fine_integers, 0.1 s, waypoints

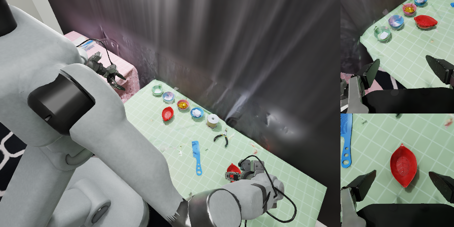R 402 -530 79, 37 28 -89, 60 -80 0, 99. L 435 264 169, 47 -48 -74, -71 -70 0, 85. Camera -78 -510 1009, 48 39 -78, 63 -78 0
40186,-53040,7944,-27611,-9203,-6777,9905,43493,26449,16881,24911,-10396,9595,8483

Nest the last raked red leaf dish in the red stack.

40517,-53502,8101,-27667,-9245,-6528,10040,43489,26417,16869,24951,-10403,9562,8550
